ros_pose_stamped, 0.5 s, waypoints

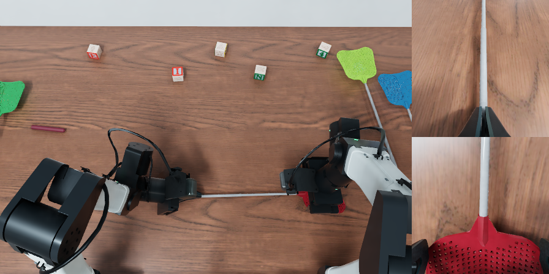R 237 -250 33, -1 19 -98, 100 6 0, 85. L 230 25 26, 2 -86 -51, -100 -2 -1, 5. Camera 3 -16 893, 41 2 -91, 1 -100 -2
right_pose: {position: {x: 0.2371, y: -0.2499, z: 0.0332}, orientation: {x: -0.683, y: -0.724, z: -0.065, w: 0.072}}
right_gripper: {position: 0.0854}
left_pose: {position: {x: 0.2299, y: 0.0250, z: 0.0264}, orientation: {x: 0.619, y: -0.609, z: 0.358, w: 0.343}}
left_gripper: {position: 0.0054}

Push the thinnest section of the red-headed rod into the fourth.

right_pose: {position: {x: 0.2360, y: -0.2144, z: 0.0303}, orientation: {x: -0.694, y: -0.713, z: -0.066, w: 0.076}}
right_gripper: {position: 0.0747}
left_pose: {position: {x: 0.2297, y: 0.0250, z: 0.0265}, orientation: {x: 0.619, y: -0.609, z: 0.358, w: 0.343}}
left_gripper: {position: 0.0010}
